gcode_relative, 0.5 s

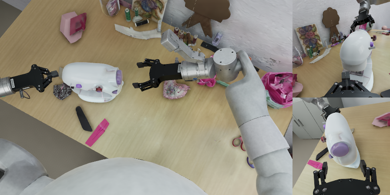R 368 173 157, -39 85 -37, 92 30 -27, 71. L 257 428 117, 70 -71 -7, -71 -70 -6, 0. Camera 125 26 905, 24 12 -96, 46 -89 0

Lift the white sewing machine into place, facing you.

T1 G91 G1 X-9.3 Y14.6 Z-3.2 A1.3 B0.3 C3.8 S70.6
T2 G91 G1 X-8.9 Y-12.7 Z-14.7 A-2.7 B-0.2 C2.4 S0.0
